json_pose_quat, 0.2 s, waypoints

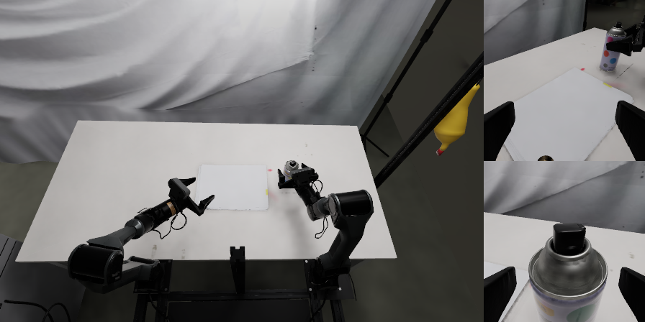R 386 -223 108, 92 25 -29, 26 -97 -1, 98. L 270 132 170, 67 -67 -33, -71 -71 0, 99. Camera -172 -18 1039, 54 0 -84, -1 -100 -1
{"right": {"position": [0.386, -0.223, 0.108], "rotation": [0.081, -0.796, -0.100, -0.591], "gripper": 0.098}, "left": {"position": [0.270, 0.132, 0.170], "rotation": [0.220, 0.755, -0.312, 0.534], "gripper": 0.099}}

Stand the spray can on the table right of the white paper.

{"right": {"position": [0.381, -0.225, 0.095], "rotation": [0.079, -0.809, -0.101, -0.574], "gripper": 0.100}, "left": {"gripper": 0.100}}
